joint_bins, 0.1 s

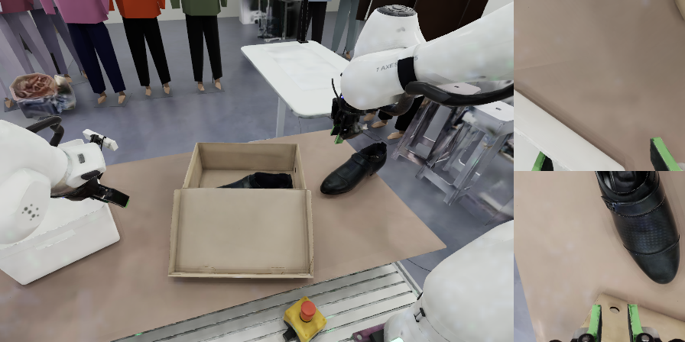R joints 10 -24 -10 -147 -7 138 100, 468 -405 187, 25 -1 -97, -97 3 -25, 27. L joints -20 -16 -1 -158 -1 172 15, 465 227 103, 41 -19 -89, -52 -85 -7, 83. Camera -83 2 617, 72 -22 -66, -28 -96 1

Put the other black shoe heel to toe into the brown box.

128 128 121 127 129 131 114 98 128 128 128 128 128 128 128 255
